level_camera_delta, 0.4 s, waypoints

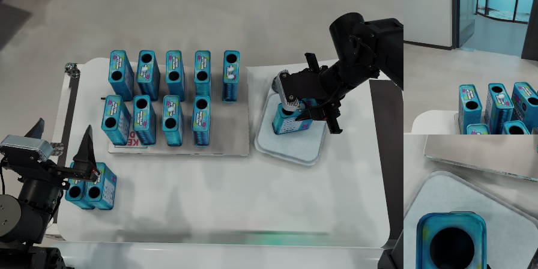R 172 755 341, -46 89 -8, -18 0 98, 35. L -266 633 254, 18 7 98, 98 -8 -18, 88. Camera 872, -4 93 36, 100 4 0

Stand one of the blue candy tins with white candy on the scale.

R498504497498499500516 L500500500500500500467
